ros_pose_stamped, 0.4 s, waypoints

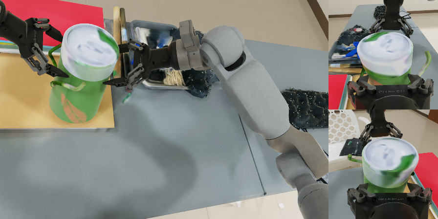R 538 26 235, 16 79 -60, 98 -20 -1, 94. L 549 117 241, -3 -80 -60, -100 4 0, 94. Camera 145 196 811, 39 -44 -81, -19 -90 40
right_pose: {position: {x: 0.5376, y: 0.0259, z: 0.2352}, orientation: {x: -0.696, y: -0.561, z: -0.344, w: 0.287}}
right_gripper: {position: 0.0943}
left_pose: {position: {x: 0.5490, y: 0.1169, z: 0.2406}, orientation: {x: 0.620, y: -0.645, z: 0.310, w: 0.321}}
left_gripper: {position: 0.0943}

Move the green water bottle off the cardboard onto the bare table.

right_pose: {position: {x: 0.4994, y: -0.0047, z: 0.2482}, orientation: {x: -0.692, y: -0.557, z: -0.357, w: 0.288}}
right_gripper: {position: 0.0832}
left_pose: {position: {x: 0.5098, y: 0.0613, z: 0.2497}, orientation: {x: 0.620, y: -0.634, z: 0.323, w: 0.330}}
left_gripper: {position: 0.0839}
